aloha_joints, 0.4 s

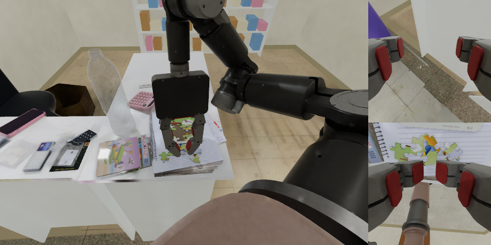R joints -21 82 -131 97 82 -132 -69, 314 -288 52, -16 10 -98, -54 -84 0, 20. L joints -87 -91 110 -93 22 46 -29, 608 413 -226, 74 0 -68, -1 -100 -2, 105. Torso joints 147. Base. Head -44 45. Camera 59 -54 532, 52 -48 -70, -68 -73 0
[-1.521, -1.586, 1.918, -1.618, 0.386, 0.809, -0.501, 0.99, -0.370, 1.436, -2.280, 1.688, 1.424, -2.307, -1.201, 0.19, 0.147, 0.000, 0.000, 0.000, -0.769, 0.784]

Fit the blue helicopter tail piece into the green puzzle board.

[-1.521, -1.586, 1.918, -1.618, 0.386, 0.809, -0.501, 1.00, -0.354, 1.406, -2.238, 1.581, 1.397, -2.316, -1.324, 0.18, 0.147, 0.000, 0.000, 0.000, -0.766, 0.784]
